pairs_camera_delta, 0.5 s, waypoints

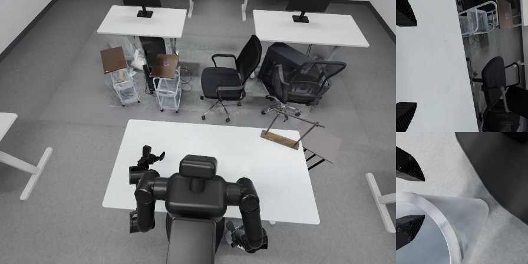R 303 869 1437, 9 63 77, 85 -45 26, 52. L -306 134 1402, 28 -39 88, 94 31 -16, 105. Camera 1488, 1 -50 -86

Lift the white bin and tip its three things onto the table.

R: position x=-2 y=+9 z=+18 rotation rx=+0.0 ry=+0.0 rz=+0.1 grip=-12
